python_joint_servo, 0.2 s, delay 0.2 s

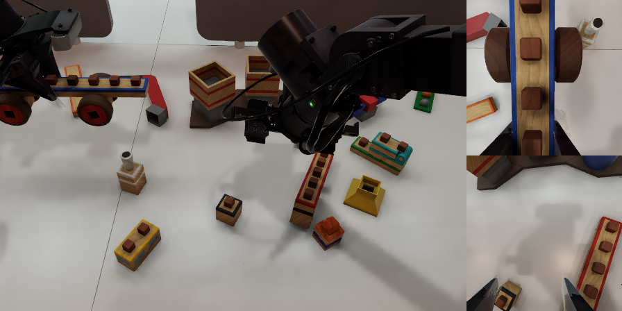R joints 43 99 78 -39 13 42, 338 -36 118, 46 17 -87, 0 -98 -19, 57. L joints 10 126 126 -92 21 100, 421 312 144, -1 -37 -93, -100 0 1, 31. Camera -74 40 533, 68 -2 -74, 0 -100 2
right.servo_j([0.755, 1.735, 1.363, -0.684, 0.221, 0.738])
right.gripper.move(0.057)
left.servo_j([0.178, 2.198, 2.207, -1.605, 0.368, 1.751])
left.gripper.move(0.031)

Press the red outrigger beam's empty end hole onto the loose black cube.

right.servo_j([0.619, 1.875, 1.517, -0.914, 0.169, 0.825])
right.gripper.move(0.056)
left.gripper.move(0.000)
